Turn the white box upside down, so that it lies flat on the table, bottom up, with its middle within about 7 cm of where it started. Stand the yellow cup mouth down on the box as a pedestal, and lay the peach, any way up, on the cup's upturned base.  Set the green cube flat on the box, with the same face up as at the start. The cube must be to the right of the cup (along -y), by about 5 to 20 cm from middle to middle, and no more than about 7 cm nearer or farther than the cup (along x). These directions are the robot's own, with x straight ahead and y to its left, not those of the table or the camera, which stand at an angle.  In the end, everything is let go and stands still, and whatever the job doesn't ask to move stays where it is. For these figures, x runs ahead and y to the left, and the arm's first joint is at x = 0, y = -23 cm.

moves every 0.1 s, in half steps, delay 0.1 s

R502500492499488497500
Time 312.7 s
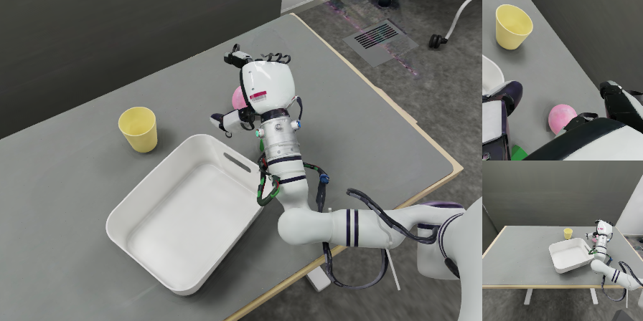C559 R491644377443556559524442578095e574639302

R502500485498474496500
R506504475496462491500
R507504469497452486500
R507504462497444482500
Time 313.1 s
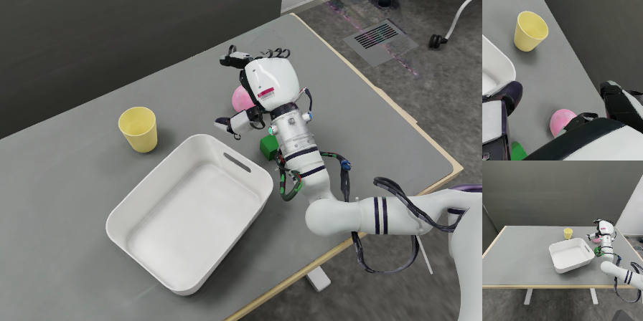C559 R491643373431559542501443582095e587629308

R507508457497440477500
R507508453497442475500
R507508453498444473500
R500504446498446473492
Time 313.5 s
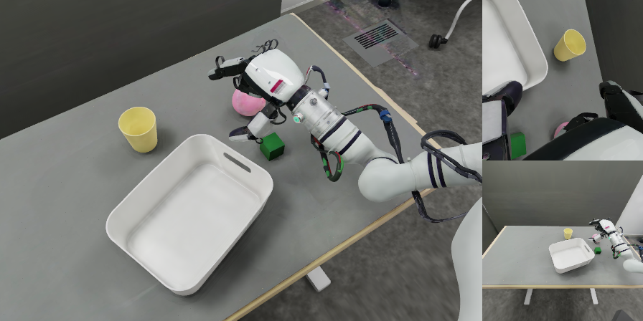C559 R492642364427568512465449578095e599610317

R495506443500450472492
R487508436504452474487
R482516433508452475489
R470534426518458471481
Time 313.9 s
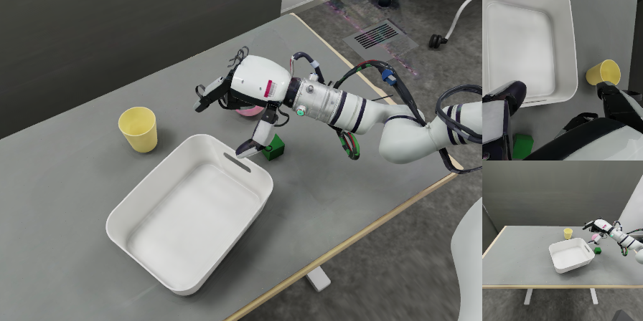C559 R490643350440579485431459560085e600596322

R459546424529464468486
R456540399528474473482
R457530390531482479487
R493516388509494482490
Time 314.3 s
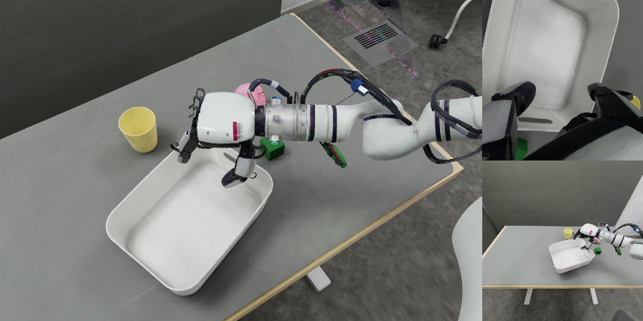C559 R482652333461592493412466534064e598600322

R531512402494504482495
R564518429483512478500
R581522455483518474500
R577522481488514469500
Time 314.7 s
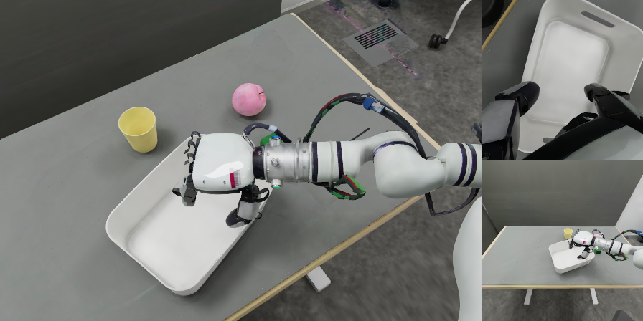C559 R488653316474596492409478537058e604614311

R565522485488506469500
R536518494492496479500
R514514497495490485500
R503506499495494492500
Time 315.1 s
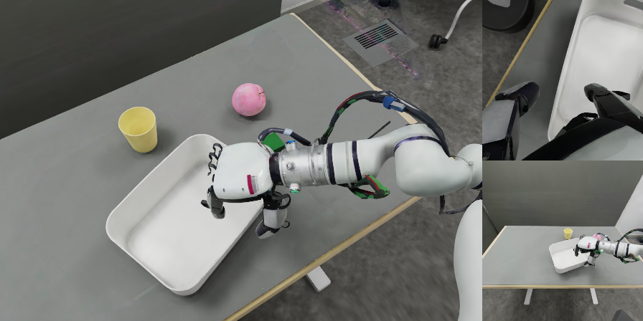C559 R498657314491599485408497539058e607615307

hold
hold
hold
hold
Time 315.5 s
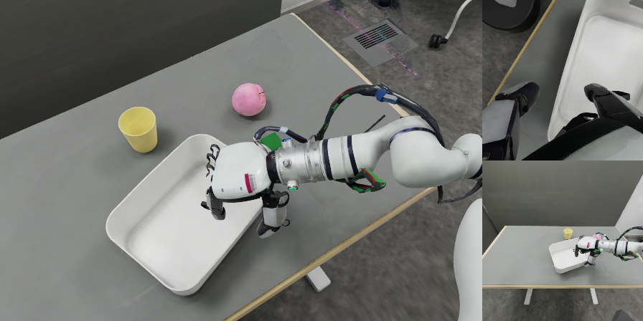C559 R499658314493598484407500538058e606612310

R498516496500500500493
R494528494500500500493
R492540490500500500488
R490544489501500503491
R491542488499502502489
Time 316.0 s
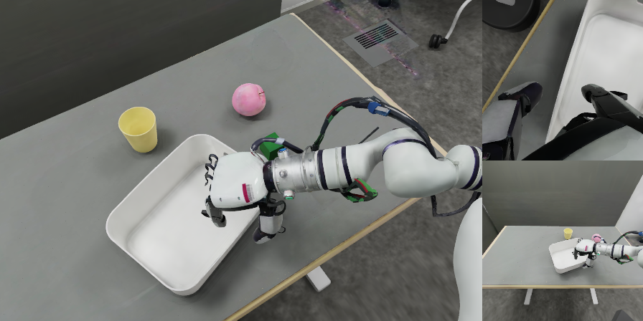C559 R497665312493599485407499537047e605617307

R492538490497502501493
R492530493500500500478
R494522494500500500481
R495510497500500500467
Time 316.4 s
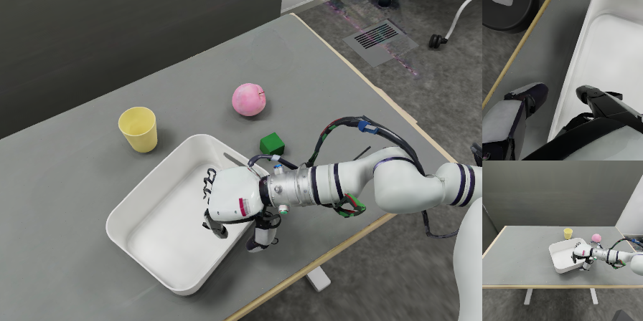C559 R497671311493599484407500538030e604621305

R498502499500500500476
R499500502500500500489
hold
hold
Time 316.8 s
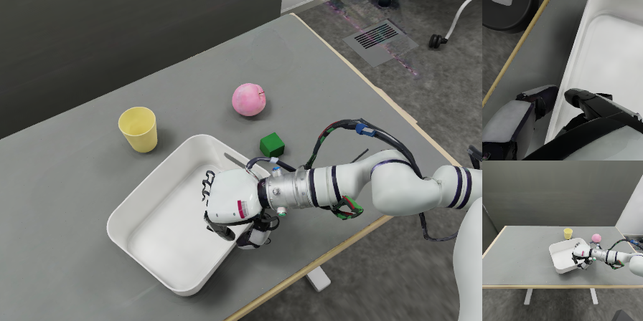C559 R496672310493599484407500538003e603622305

hold
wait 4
R493480503494502494500
R487460506489502487500
R473430518486502480500
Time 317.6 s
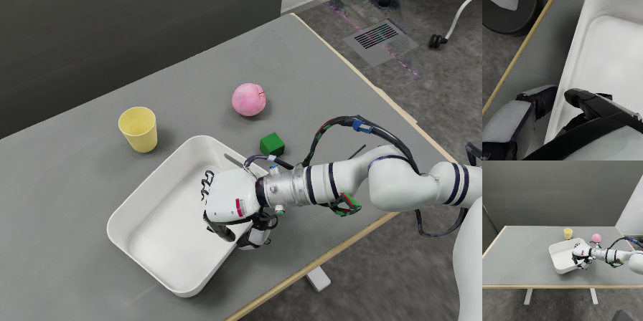C559 R496671310498598480408506539003e599622307

R462412524484504476500
R448396532483510471500
R438386537482514468500
R426378542479522469500e313424567
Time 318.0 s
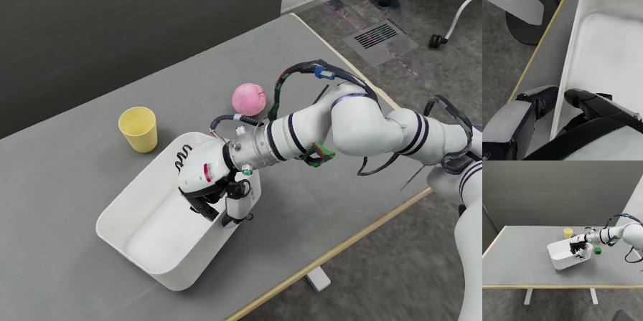C559 R489656314515593465414529542002e577618322

R418370544478528470500e316400546
R429390537477538472500
R445416525478548475500
R472456511482554480500
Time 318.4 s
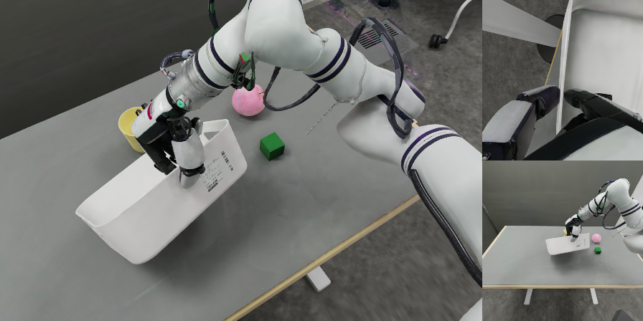C559 R475635322522580444435555553002e547604331

R487478502484556488500
R500492500486556492500
R500494500490558494500
R498496499489558498500
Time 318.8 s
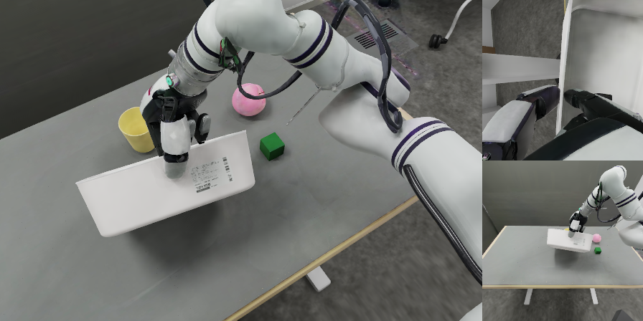C559 R472630323496569428472569567002e540598330

R499500497487556499500
R498500496479554499500
R493498496475554503500e514502504
R491498492472552509500e525506508
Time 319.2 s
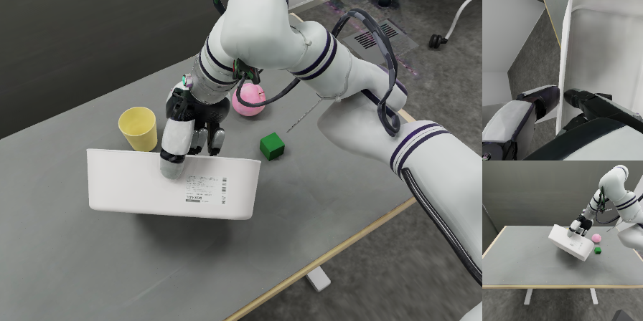C559 R471630323468560427498577564002e540600330

R493500491472548511500
R490500489470548515500
R487498487467546520500
R485500486466542526500e550542498
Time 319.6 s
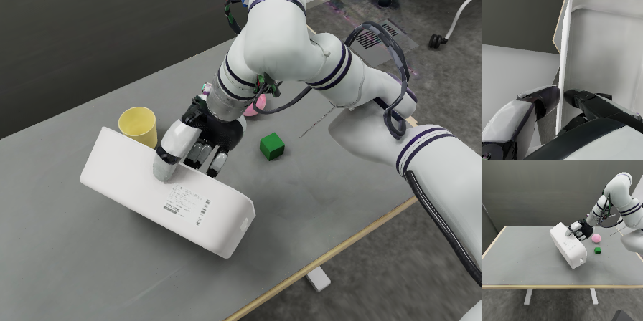C559 R468630322436540434511589543002e546605330

R483500485465542530500e564546494
R482500484467536536500
R480500483468532541500
R479504485468528546500
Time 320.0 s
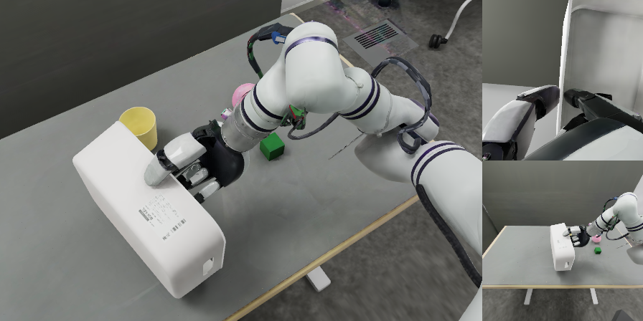C559 R465631320413508452499599517002e557616326

R477508484468524549500
R478510487471520548500
R480510486475516546500
R484508492479514539500
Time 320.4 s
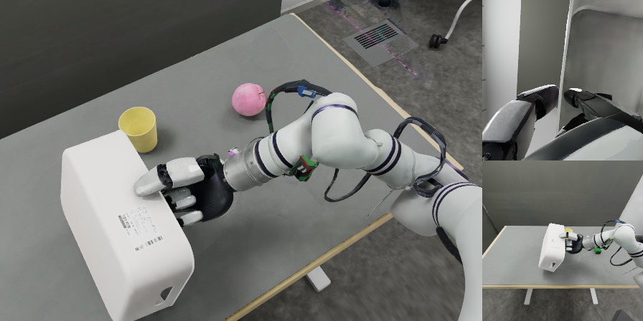C559 R460633316410471467469595499002e571632313

R487506494479512534500
R489502498485510528500
R490500501487506525500
R495494504491504515500
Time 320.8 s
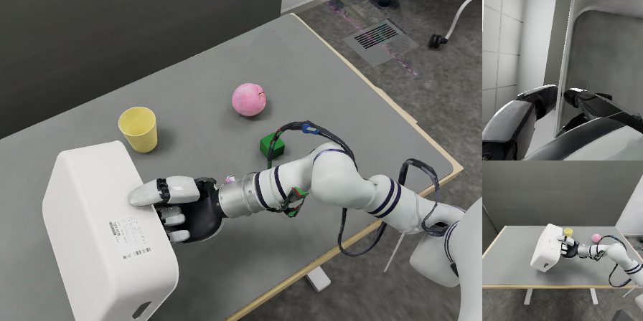C559 R457636314417449476450586491002e576641299

R500490507494504506500
R500488507
R500488504
R500488504
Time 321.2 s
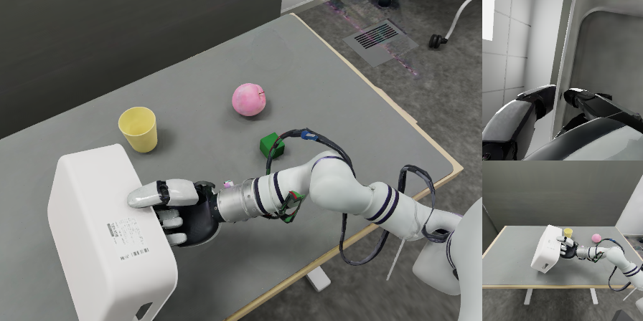C559 R457637314418446479447584489002e577641297

R501488505
R500492504
R499494502
R499496502
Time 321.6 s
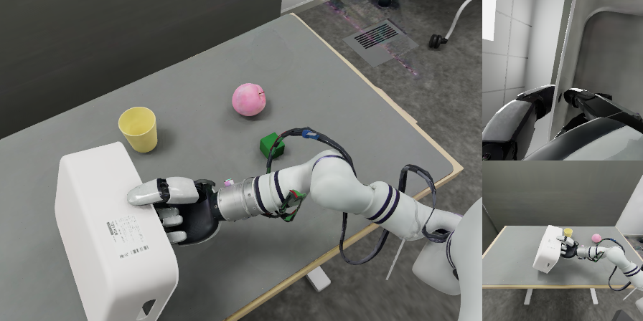C559 R457636314419446479447584489002e577641297

hold
hold
hold
hold
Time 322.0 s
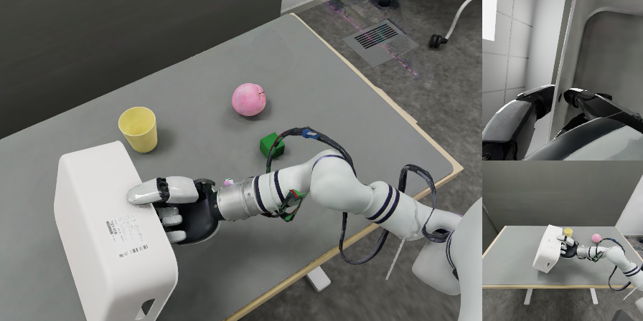C559 R457635315419445479446584489002e577641297

R502508501
R503516502
R511526504
R517532506
R533530515499502497500
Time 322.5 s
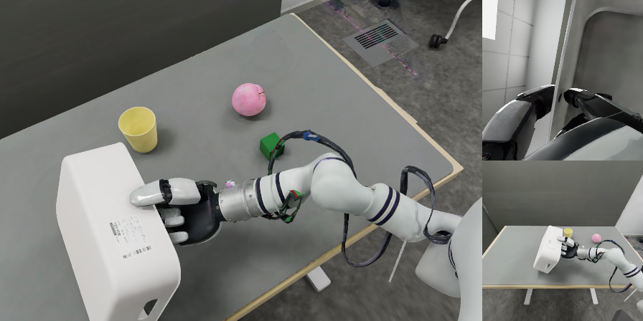C559 R458638315420445479445583489002e579641296

R543524521500502496500
R550524525502502492500
R554528526504500489500
R557534525507500485500
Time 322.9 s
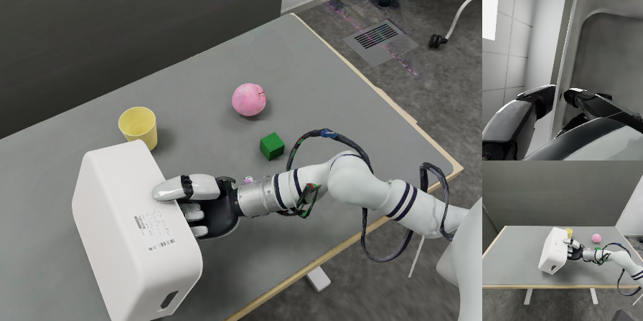C559 R466641319418446479447584491001e586638296

R557536525506500483500
R555542521508498475514
R553546520510496471509
R545540515510492471522
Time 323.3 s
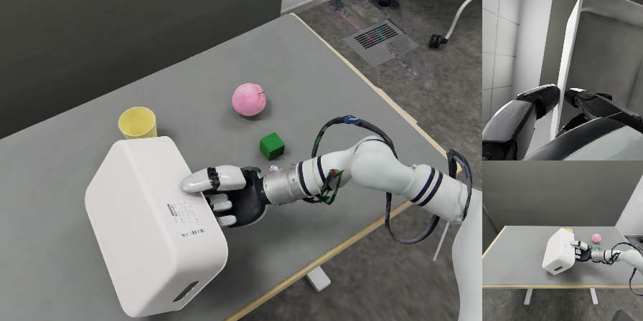C559 R477646325413457477457590496002e594633300

R538534511505490473522
R535534512501488475535
R536536514497488477530
R531542514496488479540
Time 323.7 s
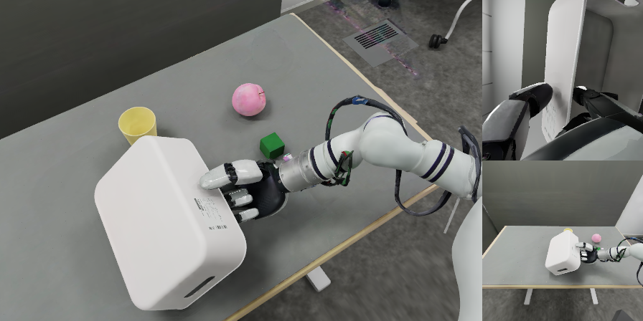C559 R485653328409475468475597496029e596626307

R528546508496488479532
R526554507497492482530e498482520
R526560507500496484521
R532562510502498485514
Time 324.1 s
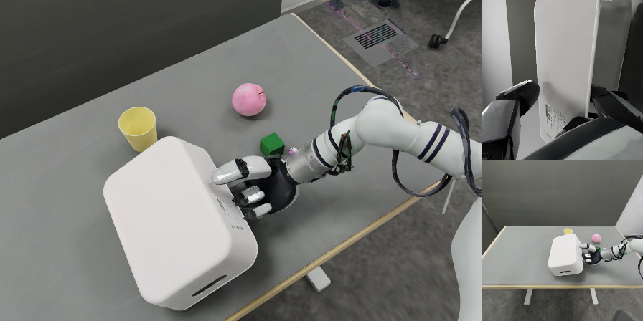C559 R488660330408483464484599494057e596623311

R535558512504498489509
R528552508507500481506
R520544502509502473505
R515532495513496471500
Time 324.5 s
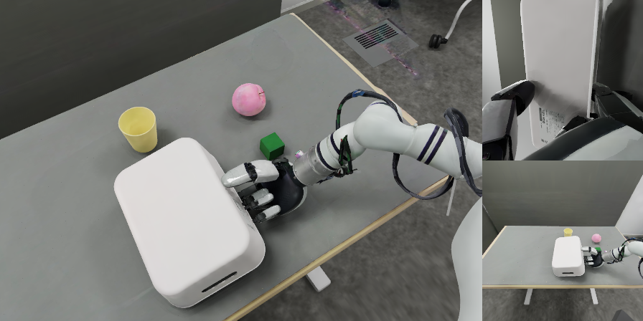C559 R493669333407493465493600497066e596622311

R516530493514494469500
R514522497513496471500
R513516498512496472500
R516512500511496474500
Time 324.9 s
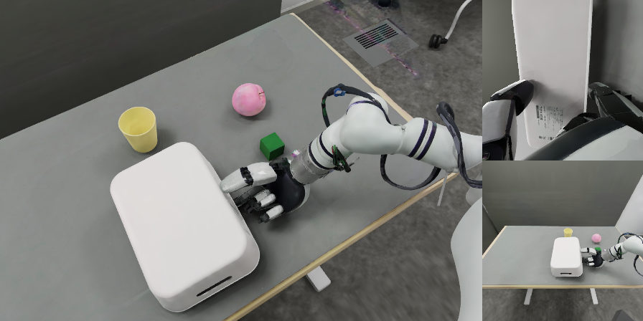C559 R494673333408513464512599506067e592620316

R518510501512498477500
R517508503510498480500
R517508503508498484500
R513510501504500489500
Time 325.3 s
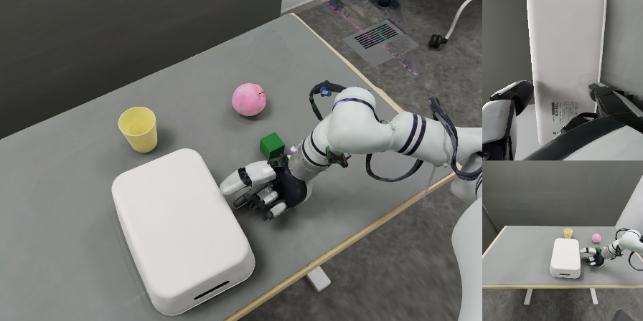C559 R496673334411528465525596513067e588619319

R511510497501500494500
R509510496
R510510499
R510510499
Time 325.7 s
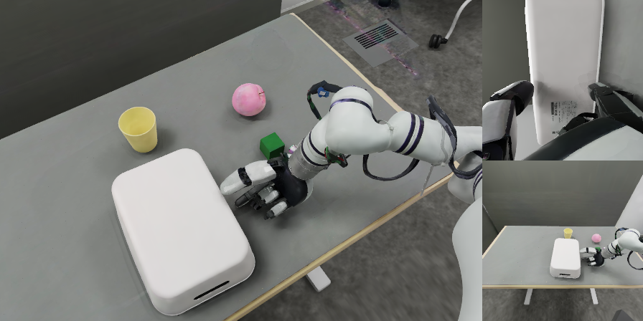C559 R496673334411530465526595514067e587619319

R510510499
R507508500
R505506499
R503502499
hold
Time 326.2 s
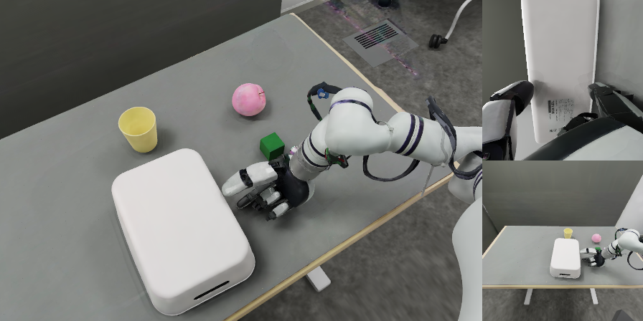C559 R497674334412531465528595514067e588619320

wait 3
R510484511509492501500
R520470521517486503500
R507464542528480508500
R492466549539474509500
R466468568547472514510
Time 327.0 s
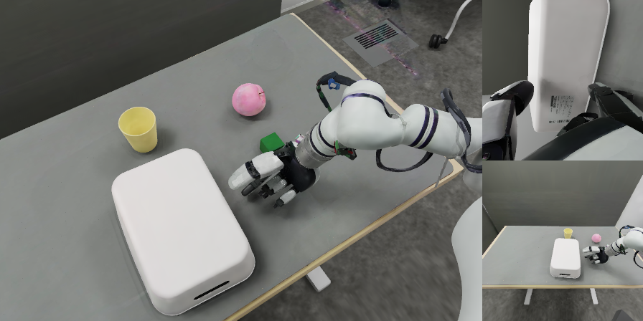C559 R499670339416535459523592531067e591615320

R453470579553470516510
R439476585555472517515
R432480583555472517513
R425482581558474516516
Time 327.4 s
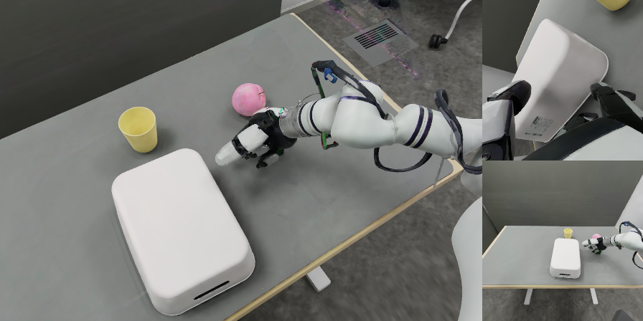C559 R490665354422544456504574567075e589617320

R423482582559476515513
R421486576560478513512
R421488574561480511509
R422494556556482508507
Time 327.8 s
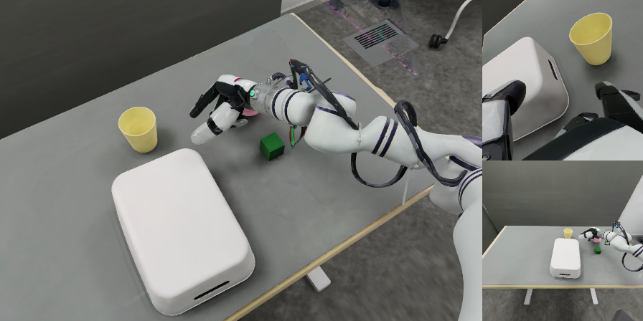C559 R475662371424555465485538591085e579625318

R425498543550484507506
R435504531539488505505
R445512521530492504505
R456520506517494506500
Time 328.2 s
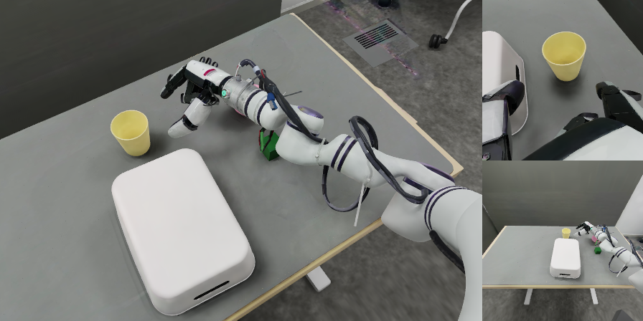C559 R461664379426563476475506597088e565633312

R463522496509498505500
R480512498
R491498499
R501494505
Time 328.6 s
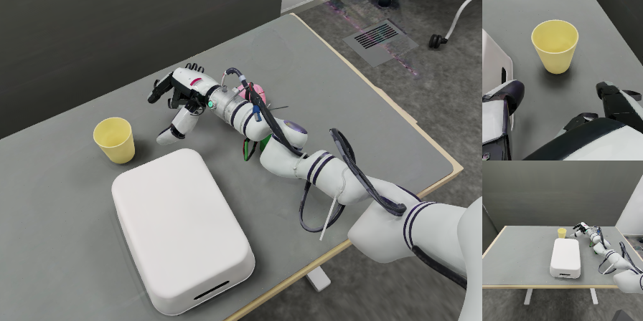C559 R455668378426563479473500596088e554637307

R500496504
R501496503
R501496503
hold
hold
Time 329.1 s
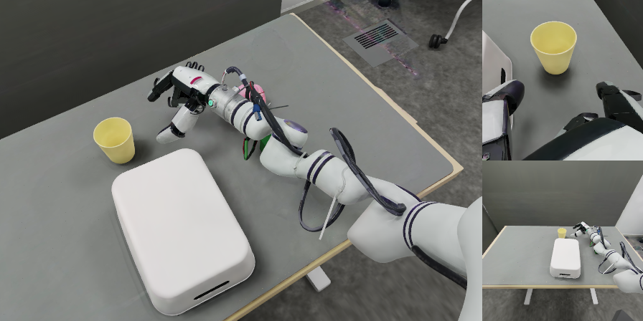C559 R455667379425563479473500596088e554637307

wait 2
R485500493498498499500
R472500485498498496500
R454502475499496490500
R446502470498496485500
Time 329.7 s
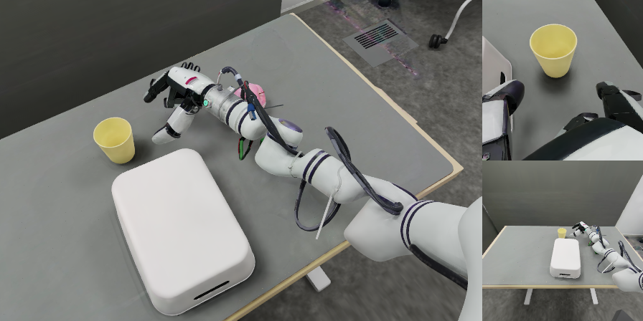C559 R452667378427565478473501596088e552636308

R441502469497494482500
R439504470496494479500
R447514475498496487500
R454522479
